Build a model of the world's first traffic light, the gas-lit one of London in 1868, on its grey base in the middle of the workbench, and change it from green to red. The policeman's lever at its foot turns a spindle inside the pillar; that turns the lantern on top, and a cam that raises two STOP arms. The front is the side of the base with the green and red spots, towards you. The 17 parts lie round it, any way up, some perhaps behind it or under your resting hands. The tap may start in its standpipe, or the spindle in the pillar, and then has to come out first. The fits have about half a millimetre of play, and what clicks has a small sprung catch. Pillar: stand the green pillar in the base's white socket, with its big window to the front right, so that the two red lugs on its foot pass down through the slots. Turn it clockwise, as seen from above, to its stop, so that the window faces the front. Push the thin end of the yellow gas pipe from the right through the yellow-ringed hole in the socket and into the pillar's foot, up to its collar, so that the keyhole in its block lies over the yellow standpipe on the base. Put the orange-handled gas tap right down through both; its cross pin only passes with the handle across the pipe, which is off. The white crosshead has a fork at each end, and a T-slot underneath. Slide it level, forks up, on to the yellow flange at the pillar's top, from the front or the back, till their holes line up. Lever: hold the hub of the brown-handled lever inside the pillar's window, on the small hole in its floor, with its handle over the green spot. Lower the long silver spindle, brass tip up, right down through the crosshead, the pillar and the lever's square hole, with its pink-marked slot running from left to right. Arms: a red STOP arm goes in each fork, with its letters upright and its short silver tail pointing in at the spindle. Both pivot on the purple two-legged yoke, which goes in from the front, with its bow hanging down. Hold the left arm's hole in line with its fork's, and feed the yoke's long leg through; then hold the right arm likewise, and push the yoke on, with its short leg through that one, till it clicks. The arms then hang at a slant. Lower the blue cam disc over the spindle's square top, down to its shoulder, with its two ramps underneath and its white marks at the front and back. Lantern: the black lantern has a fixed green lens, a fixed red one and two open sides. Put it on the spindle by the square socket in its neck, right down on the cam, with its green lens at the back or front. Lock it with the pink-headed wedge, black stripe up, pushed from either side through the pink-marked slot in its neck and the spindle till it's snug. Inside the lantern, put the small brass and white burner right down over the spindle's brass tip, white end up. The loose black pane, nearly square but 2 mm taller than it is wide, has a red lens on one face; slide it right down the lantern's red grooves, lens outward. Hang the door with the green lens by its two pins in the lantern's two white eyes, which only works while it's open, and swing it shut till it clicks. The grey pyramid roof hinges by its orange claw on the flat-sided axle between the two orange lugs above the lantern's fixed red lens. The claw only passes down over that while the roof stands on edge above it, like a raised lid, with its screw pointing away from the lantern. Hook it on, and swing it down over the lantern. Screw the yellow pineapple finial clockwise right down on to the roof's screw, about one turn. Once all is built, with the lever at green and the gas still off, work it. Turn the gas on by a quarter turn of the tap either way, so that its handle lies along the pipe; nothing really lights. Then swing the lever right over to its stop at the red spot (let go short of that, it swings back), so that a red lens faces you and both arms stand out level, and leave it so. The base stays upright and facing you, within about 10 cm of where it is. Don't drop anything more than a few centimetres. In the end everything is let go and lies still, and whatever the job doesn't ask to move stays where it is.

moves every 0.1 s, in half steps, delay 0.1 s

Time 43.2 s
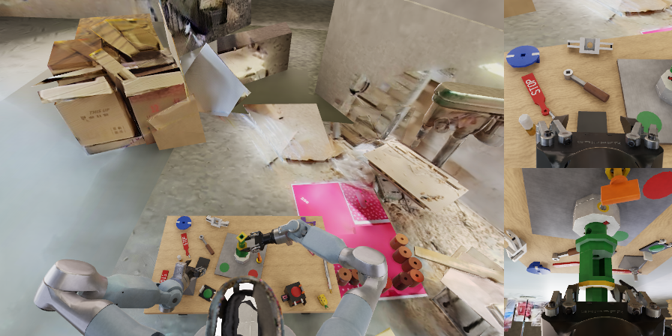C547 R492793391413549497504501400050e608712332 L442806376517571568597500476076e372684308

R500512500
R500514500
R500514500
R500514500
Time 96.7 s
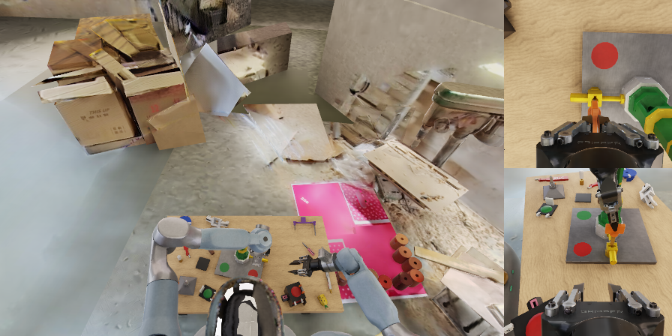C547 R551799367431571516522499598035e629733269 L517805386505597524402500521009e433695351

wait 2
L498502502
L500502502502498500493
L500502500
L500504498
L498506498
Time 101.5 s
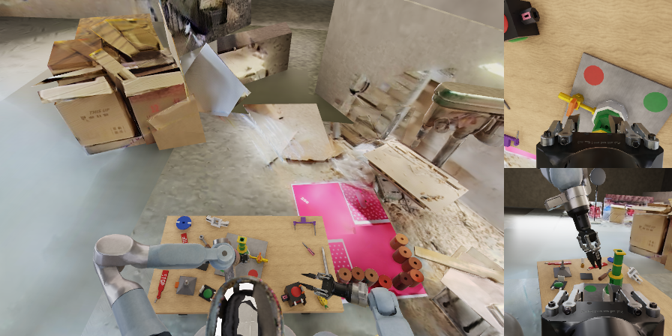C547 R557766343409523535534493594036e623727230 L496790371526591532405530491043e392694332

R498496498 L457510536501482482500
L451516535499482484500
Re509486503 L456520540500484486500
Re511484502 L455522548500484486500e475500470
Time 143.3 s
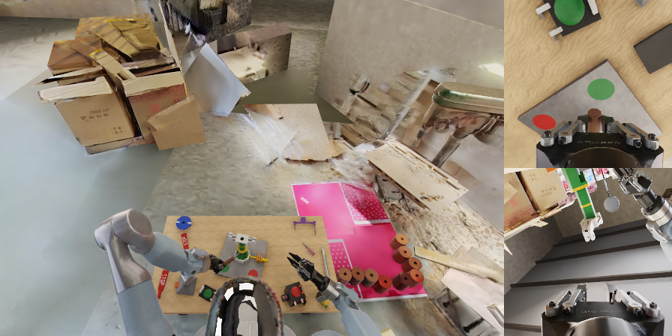C547 R548766369423466553459464417027e618746252 L474810374539586532437500578020e410662339

R546482494484518527500
R546482496486518527500e481502448
R546488494484518527500e477502449
R546488494485520529500
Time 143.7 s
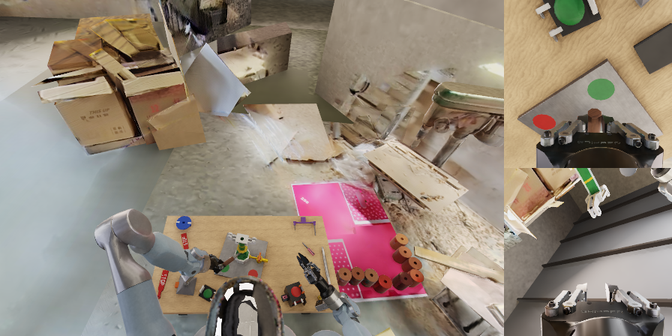C547 R558763368438459567457446427027e616745242 L474810374539586532437500578020e410662339

R543490493485518529500
R539492491482518527500
R539492493482518525500
R535494490482516527500
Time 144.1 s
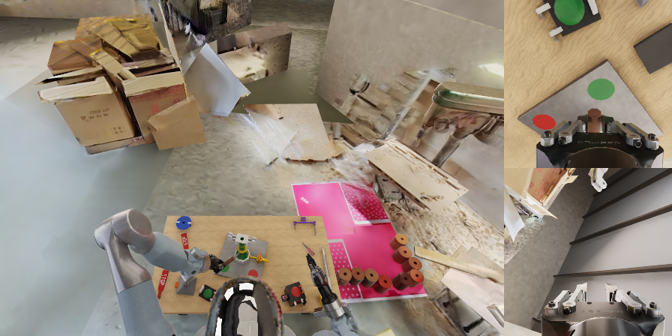C547 R568762367458457580461429441027e612744233 L474810374539586532437500578020e410662339

R535496490482516527500
R535498490482516527500
R533498490482516527500
R533498490480516528500
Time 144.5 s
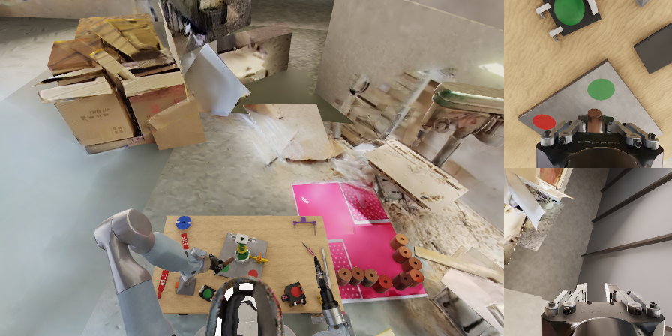C547 R576762366476462590470415457027e609741224 L474810374539586532437500578020e410662339

R533498490481514530500
R531498489482514527500
R531500489482516527500
R531502489482516527500
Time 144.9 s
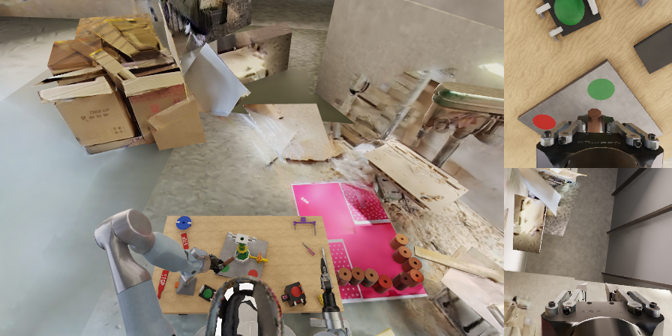C547 R584763364494473596485405473027e606737216 L474810374539586532437500578020e410662339

R529502489482514527500
R527506489485514529500
R524508488485514529500
R524512488483512529500
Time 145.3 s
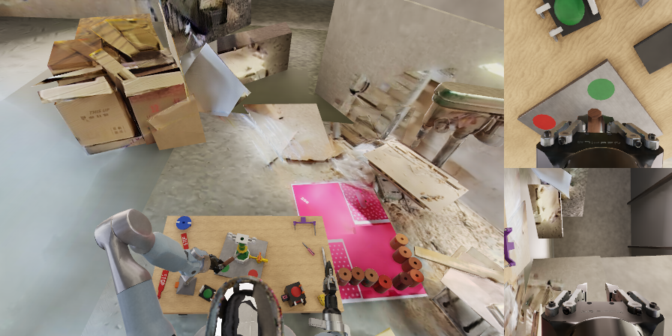C547 R590766362509487599503401486027e603733210 L474810374539586532437500578020e410662339

R522512486483512529500
R520514487483512529500
R520516487485512531500
R520518487485512531500
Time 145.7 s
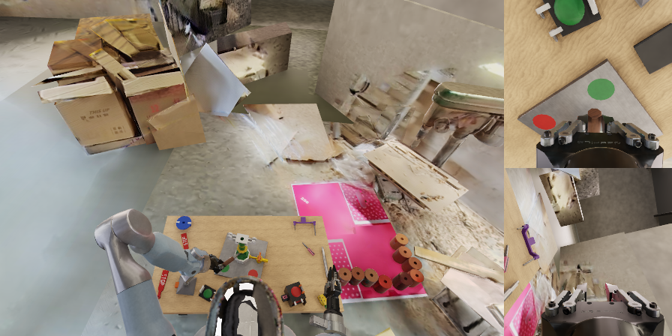C547 R595770359520503598525403498027e599730205 L474810374539586532437500578020e410662339

R518522485485512529500
R518520485485512529500
R518522485485510531500
R516520485485510531500
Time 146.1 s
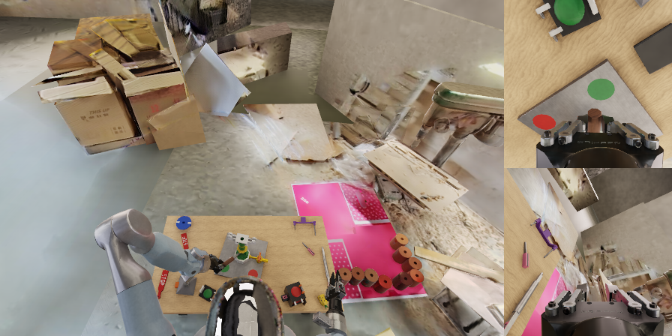C547 R599777355526521594547412507027e596728201 L474810374539586532437500578020e410662339

R516524485485510529500
R514526486487510531500
R513532484487512531500
R513536482487512531500
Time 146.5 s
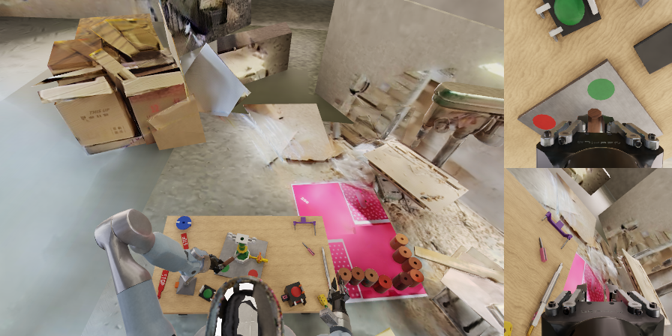C547 R603783352526537589567426511027e594727199 L474810374539586532437500578020e410662339

R509536482489510532500
R509540482489510532500
R509546480489510532500
R509548478489512532500
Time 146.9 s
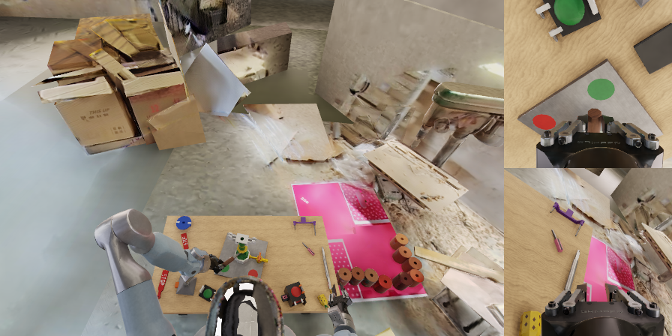C547 R604792347521551583584446511027e590728198 L474810374539586532437500578020e410662339

R509552478489512532500
R507552479491510532500
R509554478491510532500
R509550480491510530500
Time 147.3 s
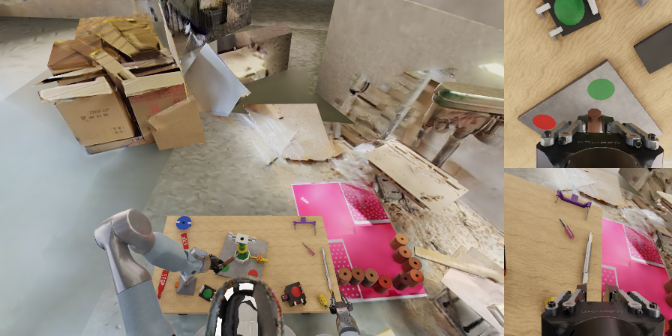C547 R604803343513562577595470508027e588730198 L474810374539586532437500578020e410662339

R507542483492510526500
R506532487495508519500
R505518493498504511500
R503516495497502509500
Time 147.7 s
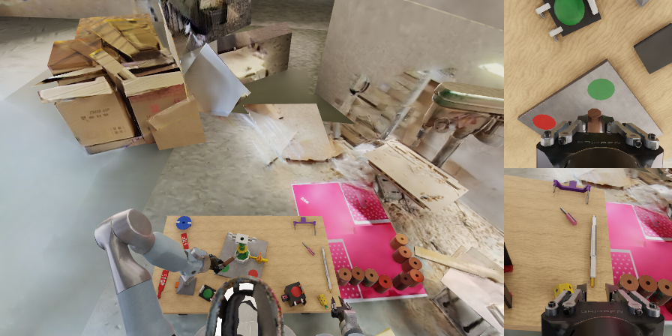C547 R605811339507567574599486503027e586732198 L474810374539586532437500578020e410662339

R501516494498504511500
R503516493498504511500
R501514496497502509500e515496504
R504512497497502507500e519494505
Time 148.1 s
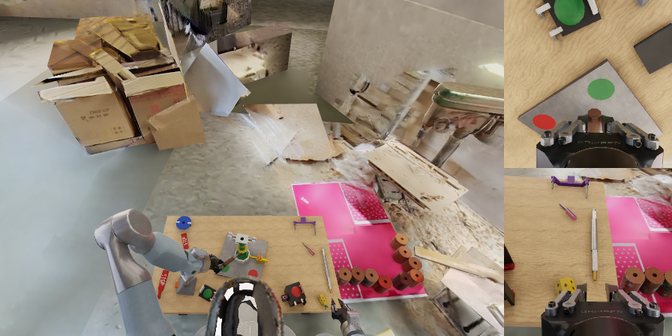C547 R605814338504569572600494501027e586733199 L474810374539586532437500578020e410662339

R501512494497502507500
R499514492497502509500
R499512494497502509500
R504506497
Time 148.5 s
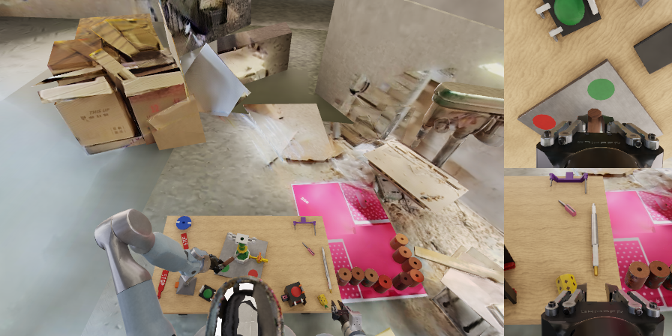C547 R605817337501570571600499499027e588732199 L474810374539586532437500578020e410662339

Re509496503
Re511496502
hold
hold
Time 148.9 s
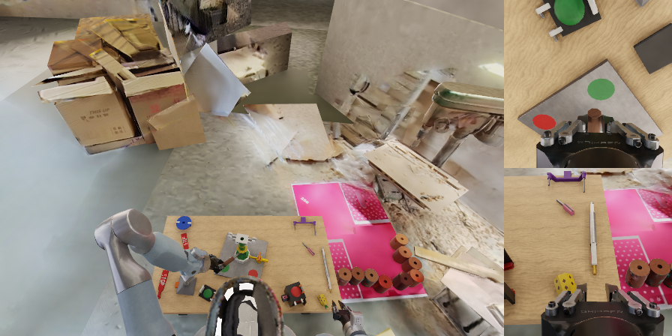C547 R605817337501570571600500499027e589733200 L474810374539586532437500578020e410662339

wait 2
R499508529
R500516559
R498508549
R500510549502498500500e531522537
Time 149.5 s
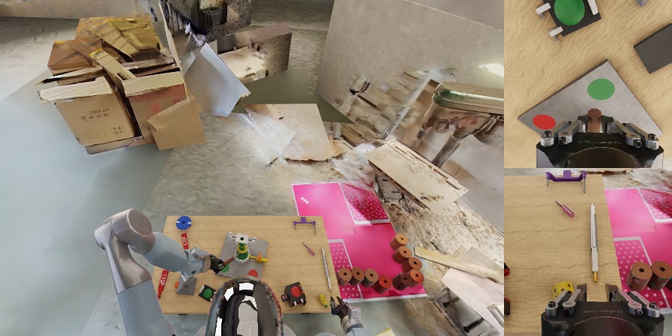C547 R605819343501571571600500499027e592737205 L474810374539586532437500578020e410662339

R502518559e539528552
R502510546
R498510539
R501514540
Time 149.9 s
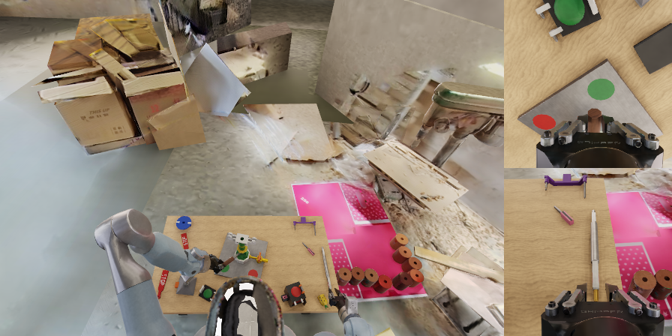C547 R605822352500570571600500500027e597742212 L474810374539586532437500578020e410662339

R501510544e531514541
R501510530500498500500e534502531
R500510522
R499512518
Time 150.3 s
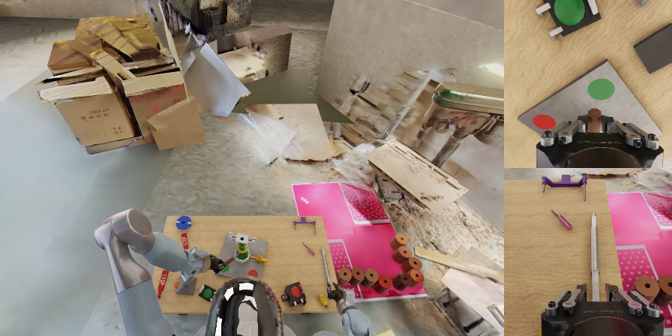C547 R606824359500570571600500500027e601744219 L474810374539586532437500578020e410662339

R499510518
R500506510e521494515
R501506508e525488514
R499508506
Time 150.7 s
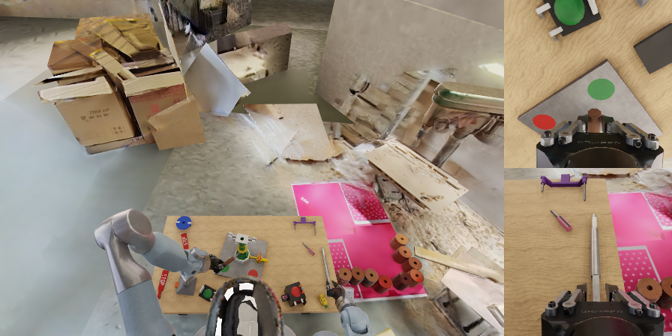C547 R606826362500570571600500500027e603745222 L474810374539586532437500578020e410662339

R497510509
R500508512
R502508512e519496517
R501504508e522488512
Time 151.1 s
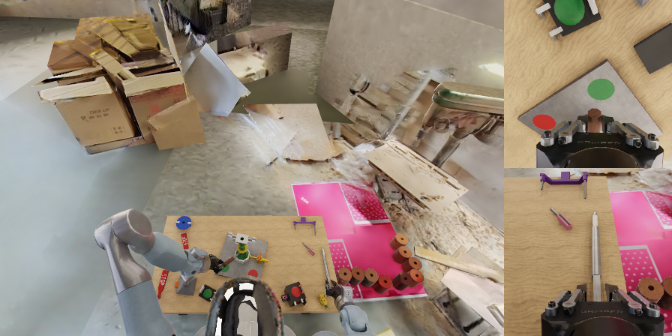C547 R605828363500570571600500500027e605745224 L474810374539586532437500578020e410662339

R500500502500500498473
R498500500500500500473
R496498503500500500483
R496498503500500500490
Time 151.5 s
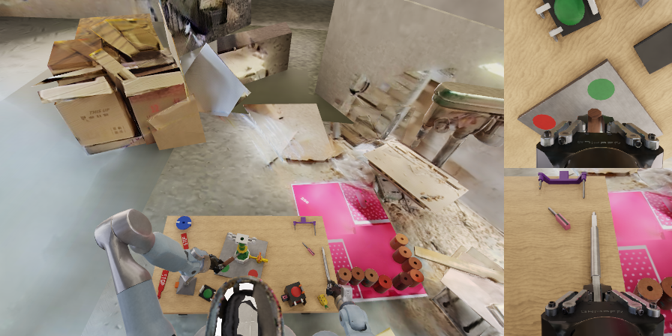C547 R606828364500570571600499500011e608743225 L474810374539586532437500578020e410662339

R498498502500500500490
R498500500500500500490
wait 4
R498474500
R498448500500498500490
R506426499508490488490
R511420494514482477490e538434475
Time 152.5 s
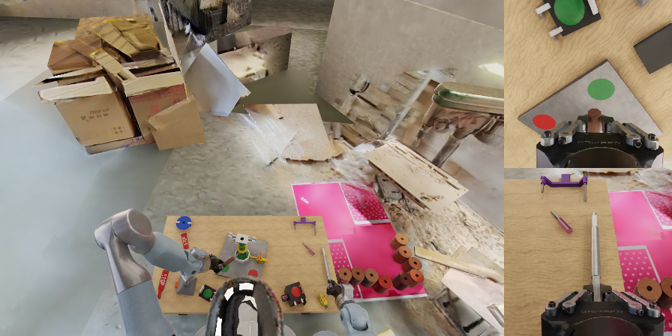C547 R606822363500570571600498502011e609741223 L474810374539586532437500578020e410662339

R508428485514478473490e536426472
R510432484516478473490
R506434485516478473490
R508436485514478473490
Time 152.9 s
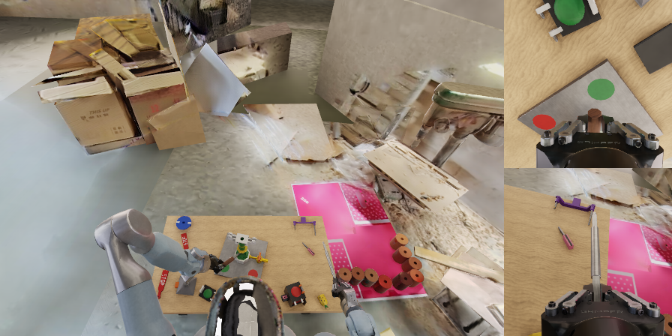C547 R608808361502562578596478515011e614728218 L474810374539586532437500578020e410662339

R508434485516478473490
R510434484516480473490
R507438483514480473490
R506434487514478473490
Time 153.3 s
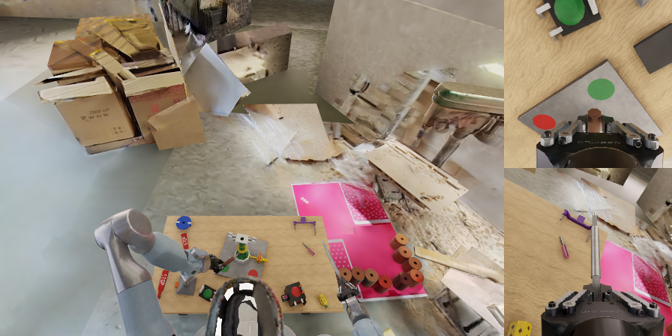C547 R610795357501553585587457526011e616716212 L474810374539586532437500578020e410662339

R502438488514478473490
R500440490514478473490
R496444490514478473490
R495444493514478473490
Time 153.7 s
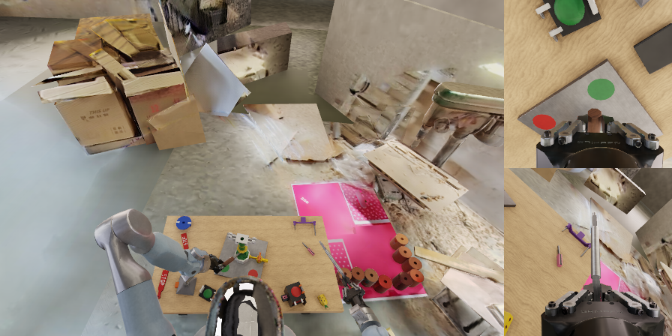C547 R610783355496544590571438534011e615707207 L474810374539586532437500578020e410662339

R491446495514476473490
R489446498514476473490
R486448498512478474490e490484488
R482448501512476474490e490486488
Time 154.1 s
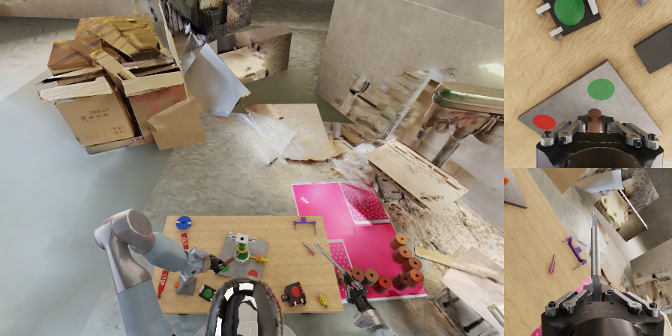C547 R608773354488537592551422538011e614701205 L474810374539586532437500578020e410662339

R478450502512474474490
R478452502512476474490
R476452504512476474490
R474452504512476474490
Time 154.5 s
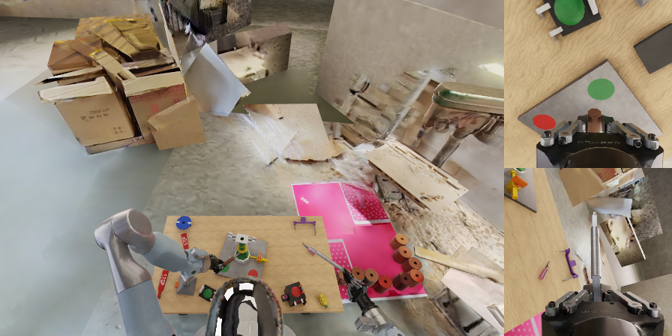C547 R603764354478533592527412538011e613698203 L474810374539586532437500578020e410662339

R473452507512476474490
R469452507512476474490
R465454508512474474490
R463456508510474474490
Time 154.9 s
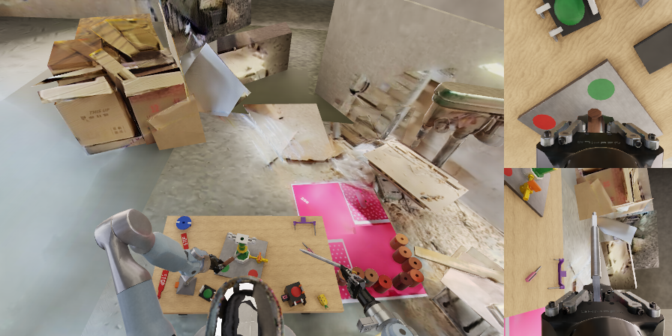C547 R597755354468531590503406534011e613697204 L474810374539586532437500578020e410662339

R460458513510476474490
R456462513512474472490
R450464514510474472490
R448460517510476474490
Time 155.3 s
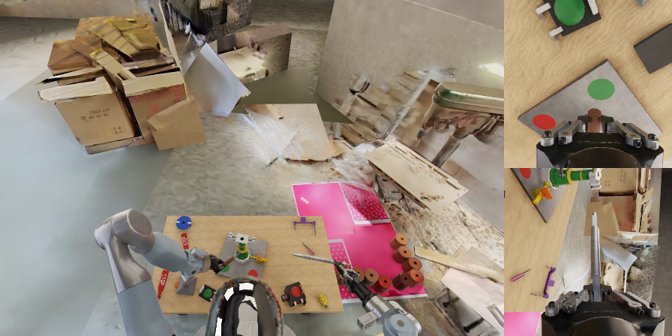C547 R589748356459533585478406526011e616696206 L474810374539586532437500578020e410662339

R442464518510474474490
R440466520512474472490
R440466520512474472490
R438466518510474474490e536484545
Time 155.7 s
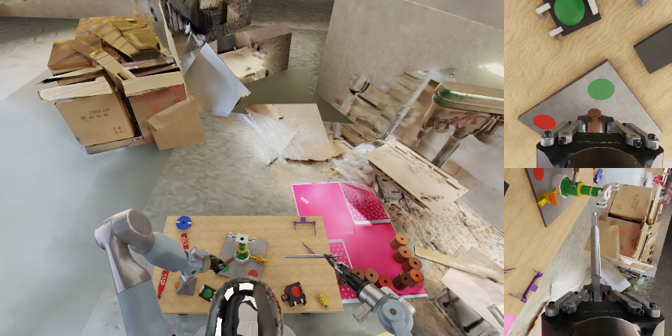C547 R578742360451536579456411514011e621696212 L474810374539586532437500578020e410662339

R439468520510474472490e539480550
R438472518509474470490
R437472521510474472490
R433470521510474472490
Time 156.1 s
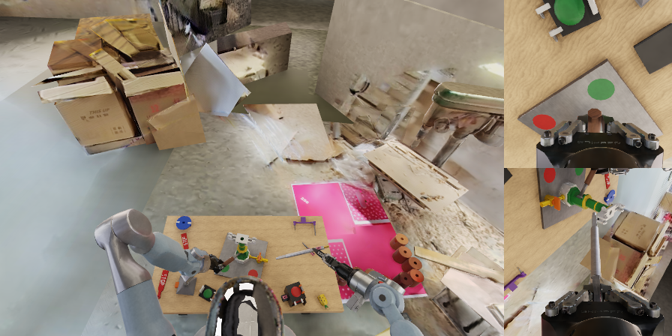C547 R566737364445543572438422499011e629694222 L474810374539586532437500578020e410662339

R431472524510476472490
R429474524512476474490
R454482516510484484490
R456484517508486485490
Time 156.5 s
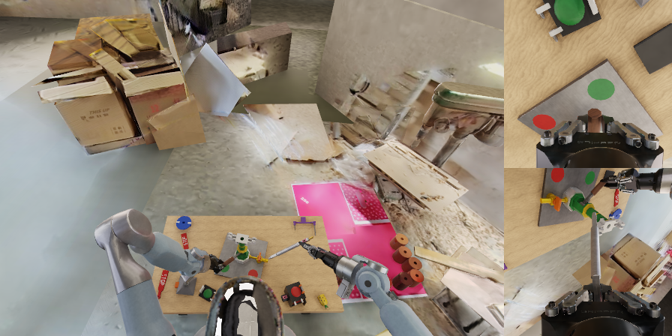C547 R553733368442549565426435483011e636693238 L474810374539586532437500578020e410662339

R443484524509484478490
R446482519507484483490
R446484519508486485490
R441488526509484480490
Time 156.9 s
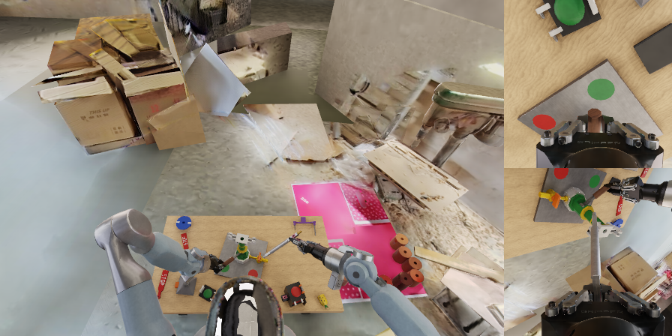C547 R543731372442553562421446473011e640691252 L474810374539586532437500578020e410662339

R441486524509484482490
R445486525509486482490
R440486528509484480490
R440486526509484482490
